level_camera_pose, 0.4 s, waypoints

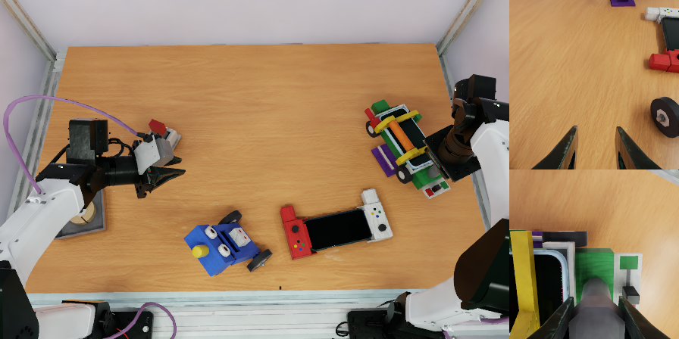R 411 721 325, 22 97 10, 42 0 -91, 30. L -158 708 314, 82 50 29, 34 0 -94, 26. Camera 863, 1 92 40, 100 -1 0
R603680331522597510542500409030 L461677329582550529534500406026

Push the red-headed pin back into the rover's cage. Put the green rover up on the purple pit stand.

R603685331523597510541500409016
